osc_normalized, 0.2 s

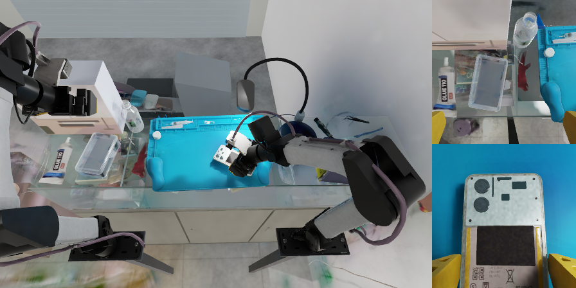R 268 -94 40, 27 50 -83, 86 -50 -2, 69. L 281 351 306, 47 -1 -88, -1 -100 1, 94. Camera -114 2 762, 52 -3 -85, -2 -100 2

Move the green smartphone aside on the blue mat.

[0.037, -0.012, -0.001, -0.004, -0.002, -0.223, -0.21, 0.000, 0.000, 0.000, 0.000, 0.000, 0.000, -1.00]
